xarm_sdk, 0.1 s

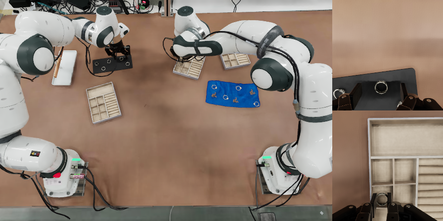R 584 -71 39, 0 0 -100, -36 -93 0, 21. L 623 293 16, 0 0 -100, 1 -100 0, 67. Camera -113 14 1035, 35 1 -93, -1 -100 -1
right.set_servo_cartesian([584.1, -70.6, 39.2, 179.7, 0.0, -21.2])
right.set_gripper_position(202)
left.set_servo_cartesian([622.9, 292.9, 16.2, -179.9, 0.2, 0.8])
left.set_gripper_position(643)

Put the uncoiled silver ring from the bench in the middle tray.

right.set_gripper_position(582)
left.set_gripper_position(266)
